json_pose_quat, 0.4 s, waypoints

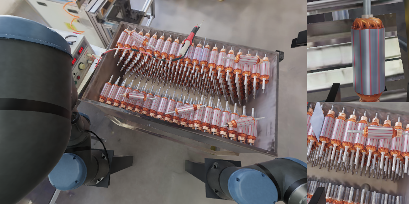R 373 -375 484, 51 -2 -86, -3 -100 1, 88. L 36 658 291, 0 0 -100, 94 -34 0, 66. Camera 82 -8 793, 34 7 -94, 8 -100 -4
{"right": {"position": [0.373, -0.375, 0.484], "rotation": [0.006, 0.965, -0.014, 0.264], "gripper": 0.088}, "left": {"position": [0.036, 0.658, 0.291], "rotation": [0.001, 0.820, 0.573, -0.002], "gripper": 0.066}}

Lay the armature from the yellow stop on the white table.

{"left": {"position": [0.040, 0.666, 0.241], "rotation": [0.000, 0.817, 0.577, -0.002]}}
